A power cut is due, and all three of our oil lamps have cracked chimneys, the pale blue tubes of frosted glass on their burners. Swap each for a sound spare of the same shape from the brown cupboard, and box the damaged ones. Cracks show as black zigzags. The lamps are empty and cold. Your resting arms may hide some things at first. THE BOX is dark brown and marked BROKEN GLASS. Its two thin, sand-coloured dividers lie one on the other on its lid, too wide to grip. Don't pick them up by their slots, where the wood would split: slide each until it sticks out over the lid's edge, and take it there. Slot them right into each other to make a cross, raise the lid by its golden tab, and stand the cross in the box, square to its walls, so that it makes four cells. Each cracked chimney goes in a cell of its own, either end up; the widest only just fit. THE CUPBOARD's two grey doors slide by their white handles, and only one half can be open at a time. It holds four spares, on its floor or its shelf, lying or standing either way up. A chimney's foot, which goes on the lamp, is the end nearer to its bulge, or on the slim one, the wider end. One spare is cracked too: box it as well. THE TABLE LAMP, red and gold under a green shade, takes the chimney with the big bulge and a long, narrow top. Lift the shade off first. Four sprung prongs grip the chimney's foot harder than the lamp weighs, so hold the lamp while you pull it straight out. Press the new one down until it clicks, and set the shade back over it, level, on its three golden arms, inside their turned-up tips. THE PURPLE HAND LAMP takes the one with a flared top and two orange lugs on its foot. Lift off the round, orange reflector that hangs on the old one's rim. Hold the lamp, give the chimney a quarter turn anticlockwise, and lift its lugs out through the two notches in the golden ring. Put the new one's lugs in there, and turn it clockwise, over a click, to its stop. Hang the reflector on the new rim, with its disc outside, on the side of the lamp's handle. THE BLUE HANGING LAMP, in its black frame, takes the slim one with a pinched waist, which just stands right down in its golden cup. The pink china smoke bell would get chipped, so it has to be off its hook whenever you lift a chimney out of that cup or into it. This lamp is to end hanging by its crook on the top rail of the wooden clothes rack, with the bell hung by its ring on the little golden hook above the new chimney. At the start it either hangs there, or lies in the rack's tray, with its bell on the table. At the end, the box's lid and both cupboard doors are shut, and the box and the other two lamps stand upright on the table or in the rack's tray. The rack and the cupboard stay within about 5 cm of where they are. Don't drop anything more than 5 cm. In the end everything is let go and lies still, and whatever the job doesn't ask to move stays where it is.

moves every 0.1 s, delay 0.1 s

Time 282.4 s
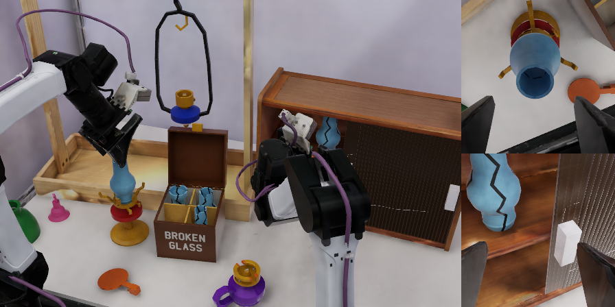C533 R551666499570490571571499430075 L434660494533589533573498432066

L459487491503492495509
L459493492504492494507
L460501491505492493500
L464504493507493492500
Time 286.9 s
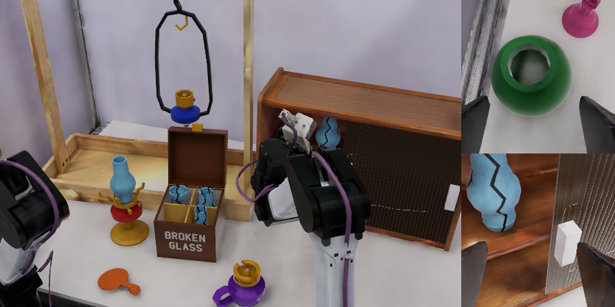C533 R551666499570490571571499430075 L369691486512552585599500486073

hold
L500505505
L500509511
L500513516
L497514519
L494512519499497500500
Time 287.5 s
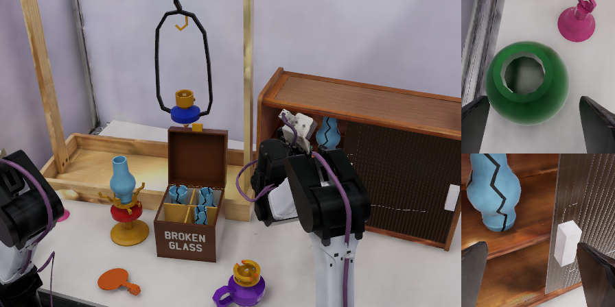C533 R551666499570490571571499430075 L371695490516552584598499482073

L493509518499496501500
L493507517500495501500
L494507515500495501500
L493505510500495501500
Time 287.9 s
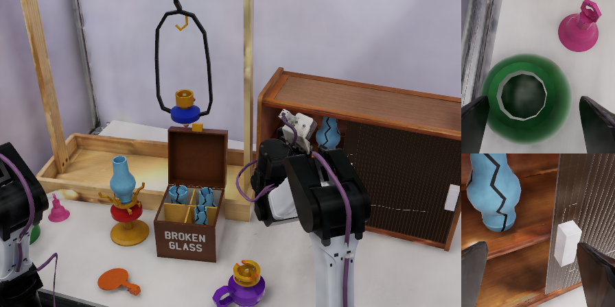C533 R551666499570490571571499430075 L372698495515552584598499482073

L493503506499495501500
L493501504499496500500
L495501502499496500500
L495502502498497500500
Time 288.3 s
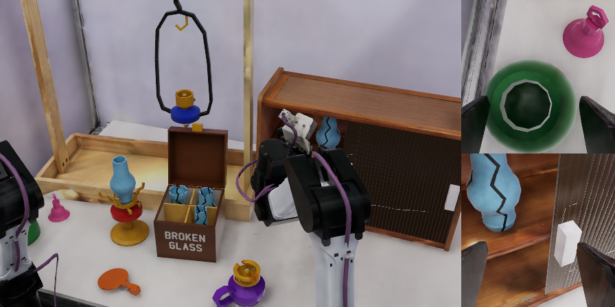C533 R551666499570490571571499430075 L371698496514552585599500484073

L496501501499497500500
L496501501499497500465
L497500501499498500465
L498500501499499500474
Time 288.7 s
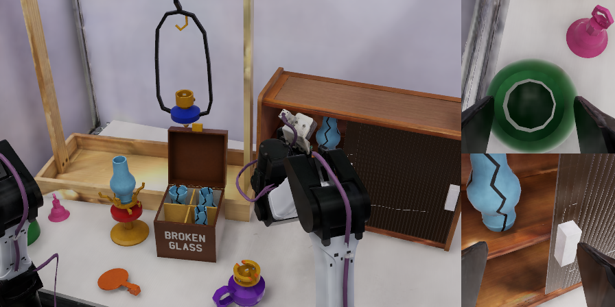C533 R551666499570490571571499430075 L370698496512552584599500486051

L499500500499499500488
L500500500499500499488
L500500500499500499488
L500492500
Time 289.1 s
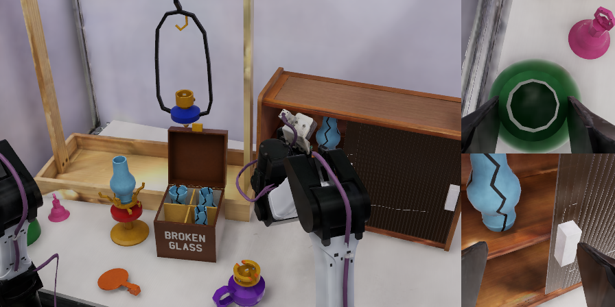C533 R551666499570490571571499430075 L370698496512552584599500486051

L500484499
L500471499
L500458500
L500444501503500502490
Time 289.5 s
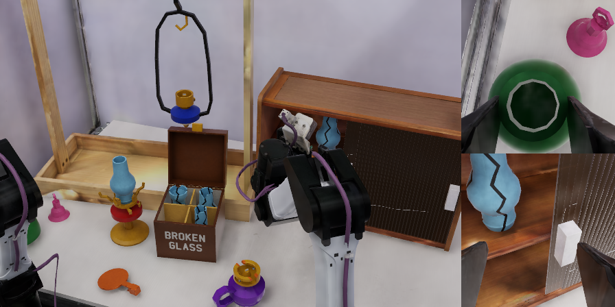C533 R551666499570490571571499430075 L369692496512554583599499487051

L501438500503501501490
L505439497
L509442496
L522450494499505498490
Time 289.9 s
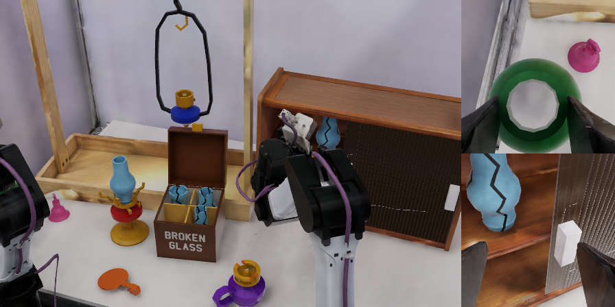C533 R551666499570490571571499430075 L368675498510552585599502487051

L535456492499507498490
L551458492500511498490
L558457492501513498490
L560452495503513499490
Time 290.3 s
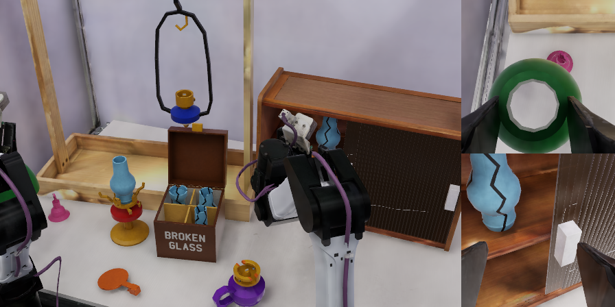C533 R551666499570490571571499430075 L383660497521552583597500475051

L558449498504513500490
L557449502505513500490
L555450504505512500490
L548458504504511500490
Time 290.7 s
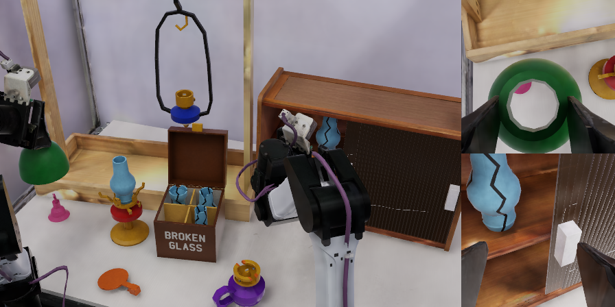C533 R551666499570490571571499430075 L401647498534549580591502459051

L541465503503509499490
L535471503503507499490
L536474501502508499490
L539476499502510500490
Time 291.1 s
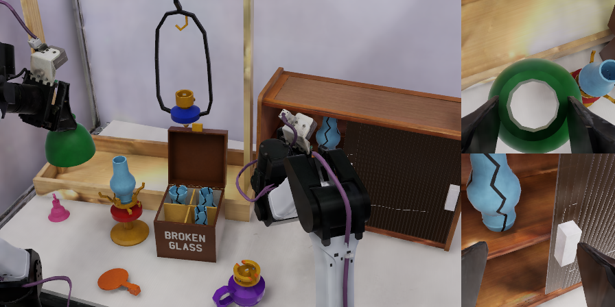C533 R551666499570490571571499430075 L415640499545549575585501448051

L537475497503510500490
L538478496502510500490
L539482496500511500490
L535485497499510500490
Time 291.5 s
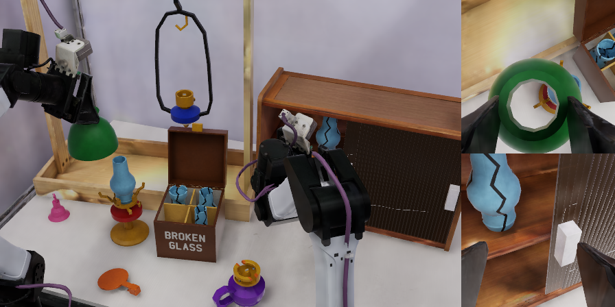C533 R551666499570490571571499430075 L431635498556551565576500435051

L530492498499509500490
L525498498499507500490
L517506498501505500490
L510511499502503499490
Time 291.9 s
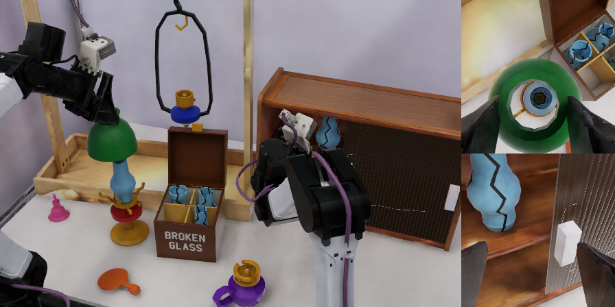C533 R551666499570490571571499430075 L439638496560555558570498429051

L503518501504500499490
L500521503505500498490
L501517504507500498490
L502511506509501497490
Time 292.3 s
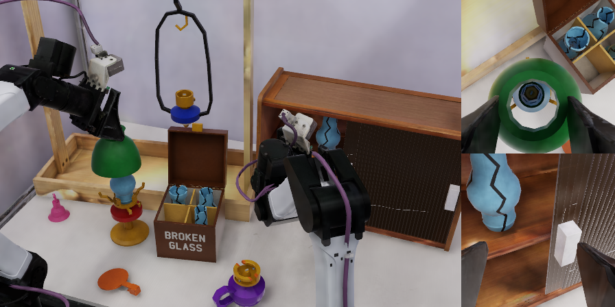C533 R551666499570490571571499430075 L439649495559559555571496429051

L503502507510501496490
L503501507509501496490
L503499507509501496490
L502500506509501497490
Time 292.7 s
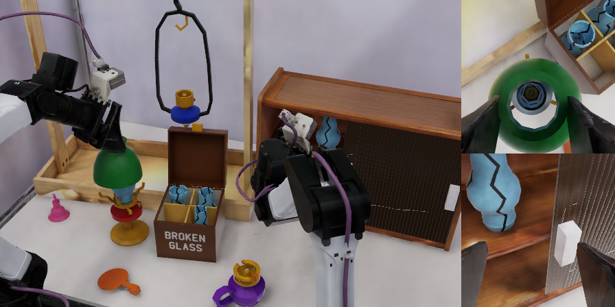C533 R551666499570490571571499430075 L439655496559558556571497429051

L502500505508501497490
L502497505508501497490
L502496505508501497490
L502496505508501497490
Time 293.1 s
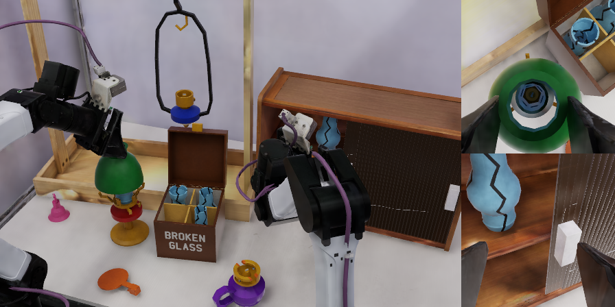C533 R551666499570490571571499430075 L439658496559558556571497429051

L502497504508501497490
L502497504507501497490
L502494504507501497490
L502491505507501497490
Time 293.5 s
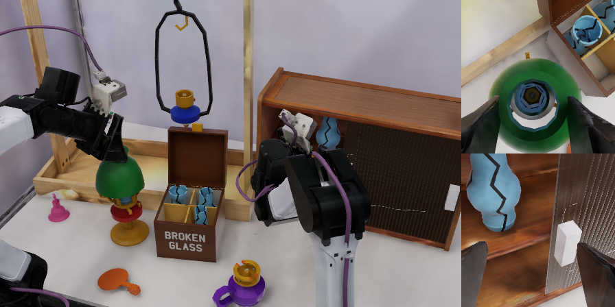C533 R551666499570490571571499430075 L439660496559558556571497429051

L502489504507501497490
L502489504507501497490
L501490503507501497490
L501490503507501498490
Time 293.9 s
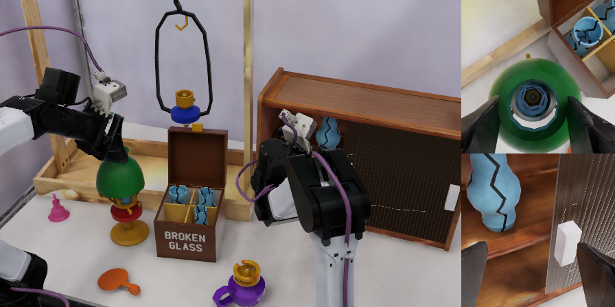C533 R551666499570490571571499430075 L439660496559557557571497429051

L501491503506501498490
L502492502504501498490
L501497502
hold
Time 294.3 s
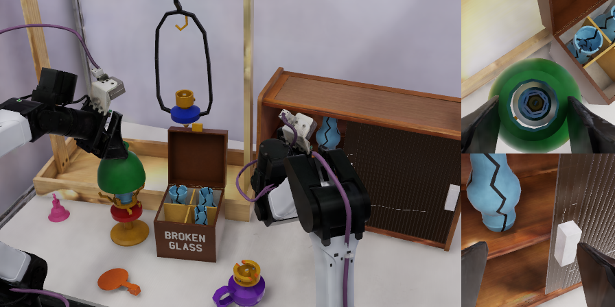C533 R551666499570490571571499430075 L440657497561552560570500429051

hold
hold
hold
hold
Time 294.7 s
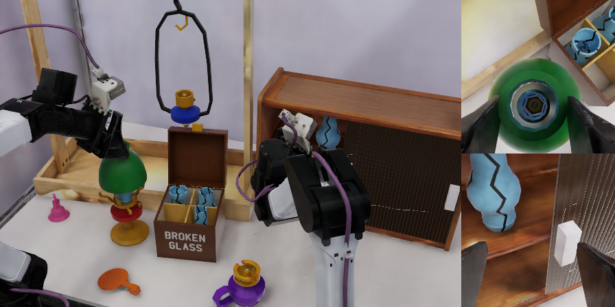C533 R551666499570490571571499430075 L440657497562552559570499428051

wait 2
R500499505501500499500 L499503499501500501490
R500498511502499499500 L499506499
R502498517503499499500 L499509499
R505498522503499498500 L499509501502500502490
R506497523503499497500 L499508502503500501490
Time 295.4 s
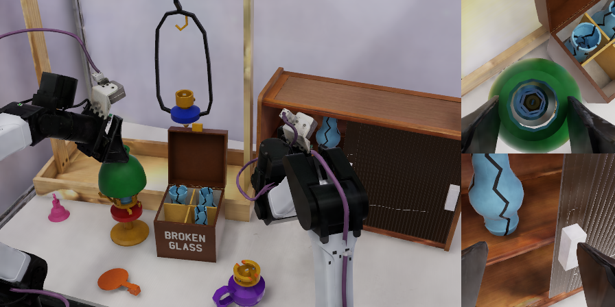C533 R553666503571489570570501429075 L440661496561553558570498428051

R506497524502498496500 L499508503503500501490
R505497523502498495500 L498508504503499501490
R504496524503497495500 L499508503503499501490
R504496523503497495500 L499508503
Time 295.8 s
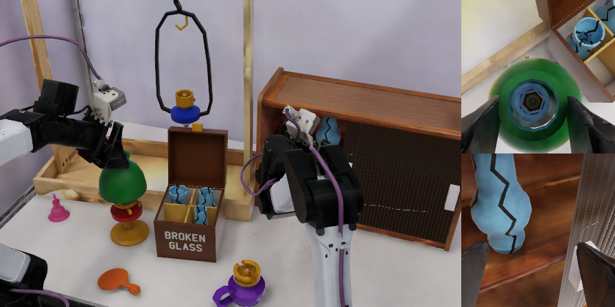C533 R555666509571485569570501428075 L440664496561553559569499428051

R505496523503497496500 L499509503
R504496521503498496500 L498508504
R503496520503498496500 L498509503
R502498518502498496500 L498510503
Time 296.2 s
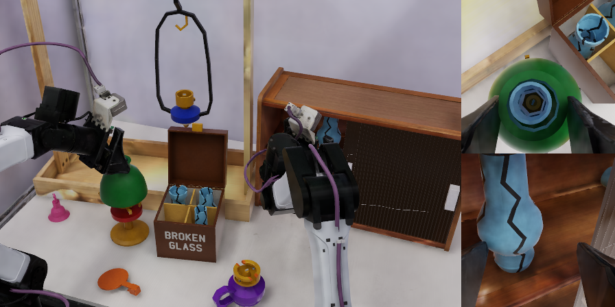C533 R557666515570482569570501429075 L440668496561552559569499428051

R503499517501498496500 L498510503
R504499516501498497500 L498509503
R505499516502498497500 L498509503
R504499515502498497500 L498505502
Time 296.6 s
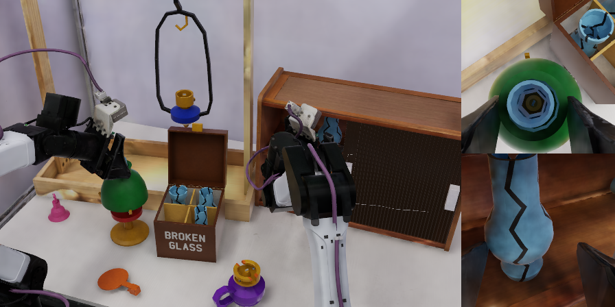C533 R559667519570480569571501429075 L440671496562552559569500428051

R503500514501499497500 L498503502
R501500511500499497500 L498502501
R499498507500498497500 L498502502
R498498505500498498500 L498502502
